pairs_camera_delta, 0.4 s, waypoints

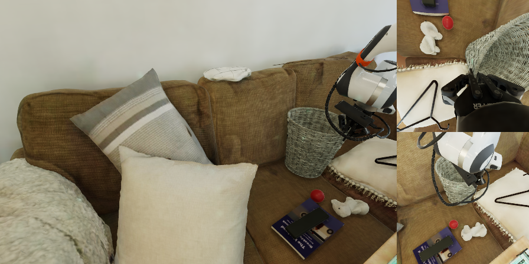R 625 24 1056, -11 74 66, -49 -62 61, 11. Camera 842, 3 -83 -56

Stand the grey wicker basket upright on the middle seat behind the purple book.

position x=-3 y=-39 z=-28 rotation rx=+0.1 ry=-0.7 rz=-0.3 grip=-10
